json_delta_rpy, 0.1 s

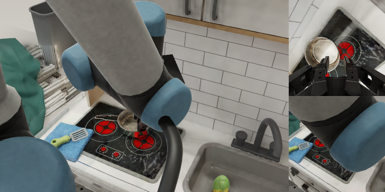R 366 16 70, 14 11 -98, -79 -59 -18, 32. Camera -151 -222 581, 73 32 -61, 40 -92 0

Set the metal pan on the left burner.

{"arm": {"position": {"x": 0.1, "y": 0.3, "z": -3.0}}}
